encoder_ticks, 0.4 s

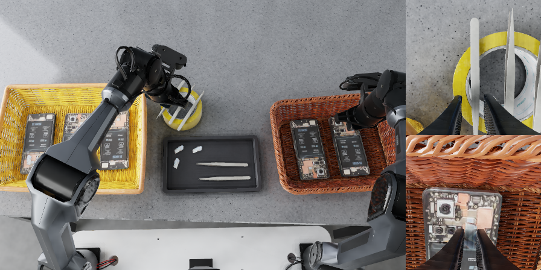R joints -17 102 -76 -2 68 -22, 327 -401 46, 4 0 -100, 7 -100 0, 11. L joints -27 118 -102 -3 68 4, 399 79 72, 18 -11 -98, -53 -85 0, 20. Camera -1 4 861, 35 -2 -94, -2 -100 1
1856,3210,1188,2027,2816,1800,11,1738,3390,892,2009,2822,2096,20

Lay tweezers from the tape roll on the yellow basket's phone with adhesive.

1853,3207,1170,2020,2813,1810,6,1738,3373,880,2009,2817,2096,21
